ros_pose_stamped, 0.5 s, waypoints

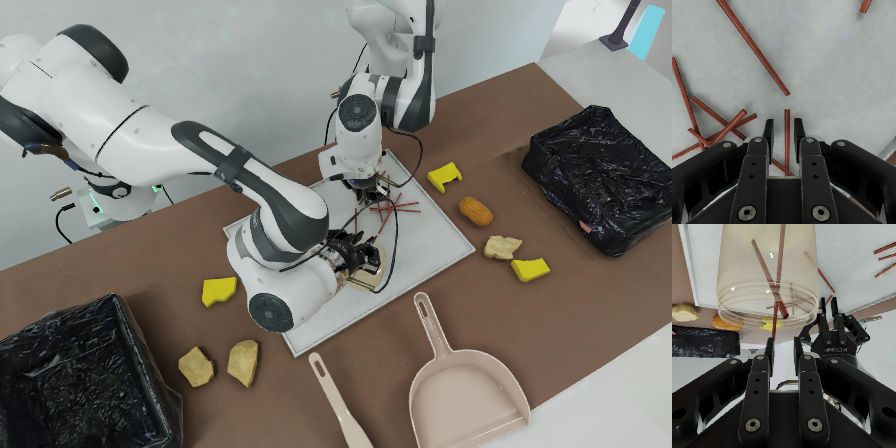R 519 33 132, -39 71 -58, -87 -48 0, 22. L 362 127 18, -8 15 -99, -88 -48 0, 21. Camera 906 -237 961, -46 24 -85, 46 89 0
right_pose: {position: {x: 0.5187, y: 0.0333, z: 0.1317}, orientation: {x: -0.767, y: 0.452, z: 0.393, w: 0.231}}
right_gripper: {position: 0.0223}
left_pose: {position: {x: 0.3618, y: 0.1269, z: 0.0178}, orientation: {x: -0.856, y: 0.510, z: 0.074, w: 0.043}}
left_gripper: {position: 0.0207}

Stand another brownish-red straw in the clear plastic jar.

right_pose: {position: {x: 0.5082, y: 0.0109, z: 0.1615}, orientation: {x: -0.794, y: 0.444, z: 0.358, w: 0.212}}
left_pose: {position: {x: 0.3592, y: 0.1264, z: 0.0183}, orientation: {x: -0.856, y: 0.510, z: 0.074, w: 0.043}}
left_gripper: {position: 0.0001}
